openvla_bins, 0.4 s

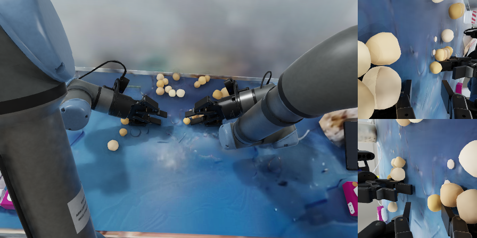R 40 -3 860, -90 24 35, 43 56 71, 40. L -60 -3 857, 87 27 41, 49 -55 -68, 39. Camera 711, 4 -61 -79

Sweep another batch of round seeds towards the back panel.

128 87 160 129 125 124 114 126 81 165 128 125 125 115
